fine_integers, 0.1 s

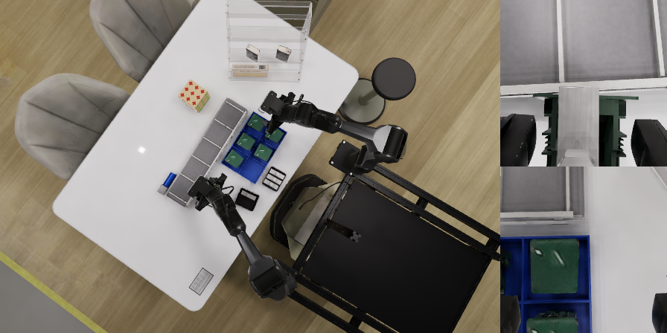R 400 -219 189, 48 1 -88, 3 -100 1, 70. L 453 143 110, 49 -1 -87, -7 -100 -3, 50. Camera 326 31 1187, 3 -4 -100, -83 -56 0
40030,-21937,18929,-30407,-526,-7754,7006,45268,14299,11026,-30246,1220,-7850,4995

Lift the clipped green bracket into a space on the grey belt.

40031,-21936,18928,-30401,-495,-7742,7036,46142,15414,11511,-30062,599,-7889,3494
